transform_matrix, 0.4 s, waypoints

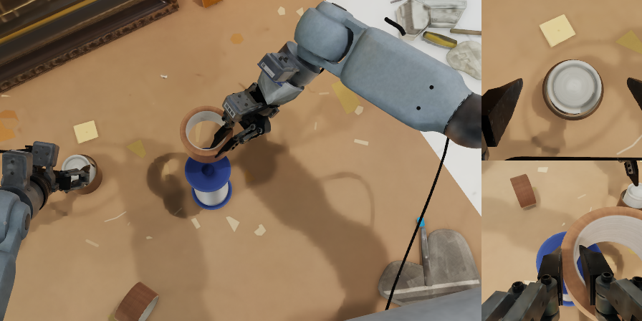R 445 33 235, -29 70 -65, 92 38 1, 17. L 530 336 118, 54 -21 -82, -37 -93 0, 90. Camera 112 67 1190, 30 -7 -95, -24 -97 0
right matrix: -0.258 0.923 -0.285 0.445 0.596 0.385 0.704 0.033 0.760 0.012 -0.650 0.235; gripper: 0.017
left matrix: 0.757 -0.372 0.537 0.530 -0.307 -0.928 -0.211 0.336 0.577 -0.005 -0.817 0.118; gripper: 0.090

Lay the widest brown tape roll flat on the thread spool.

right matrix: -0.254 0.923 -0.291 0.441 0.596 0.386 0.704 0.035 0.762 0.005 -0.648 0.230; gripper: 0.000
left matrix: 0.757 -0.372 0.537 0.530 -0.307 -0.928 -0.210 0.336 0.577 -0.006 -0.817 0.118
